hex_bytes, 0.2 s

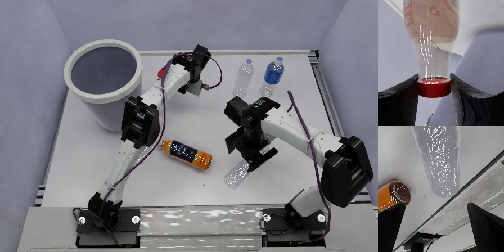R 175 841 343, 10 99 -4, 58 -9 -81, 86. L -98 827 690, -43 75 51, -34 39 -86, 40. Camera 964, 0 87 49, 100 0 0

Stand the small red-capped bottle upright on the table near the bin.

7B082781382B8247A30007CE80082E7E57EB8E7C47
